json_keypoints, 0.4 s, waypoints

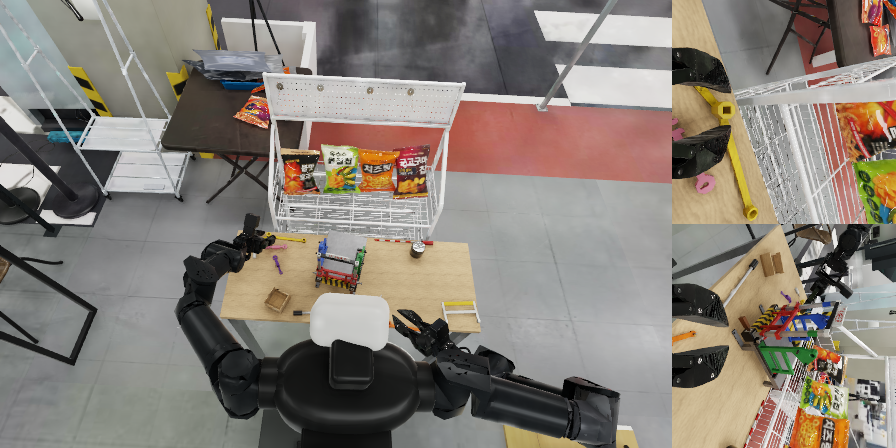R 267 -186 192, 69 58 -43, 64 -77 0, 23. L 651 305 26, 66 -26 -70, -36 -93 0, 42. Camera -125 42 1408, 52 -1 -85, 2 -100 3
{"right": {"points": [184.1, -256.2, 242.9, 253.4, -170.0, 191.7, 280.9, -202.7, 191.7]}, "left": {"points": [571.4, 335.9, 110.2, 639.8, 276.4, 25.8, 661.8, 334.1, 25.6]}}

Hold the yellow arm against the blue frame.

{"right": {"points": [184.1, -256.2, 242.9, 253.5, -169.9, 191.8, 281.1, -202.9, 191.8]}, "left": {"points": [576.1, 333.5, 102.2, 644.7, 274.1, 17.9, 666.6, 331.4, 17.6]}}
